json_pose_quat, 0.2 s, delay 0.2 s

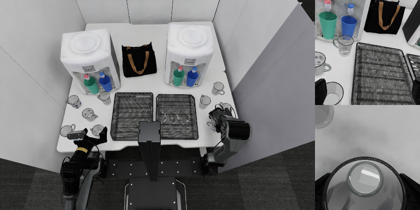R 238 -404 61, 10 -33 -94, -96 -28 0, 71. L 135 281 285, 88 -14 -45, -4 -97 23, 100. Camera -162 -4 1091, 47 -2 -88, -3 -100 1
{"right": {"position": [0.238, -0.404, 0.061], "rotation": [0.102, 0.787, -0.592, 0.140], "gripper": 0.071}, "left": {"position": [0.135, 0.281, 0.285], "rotation": [0.110, 0.849, 0.043, 0.514], "gripper": 0.100}}

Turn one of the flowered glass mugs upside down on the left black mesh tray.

{"right": {"position": [0.250, -0.381, 0.104], "rotation": [0.050, 0.804, -0.565, 0.177], "gripper": 0.030}, "left": {"position": [0.223, 0.267, 0.307], "rotation": [0.227, 0.778, 0.151, 0.565]}}
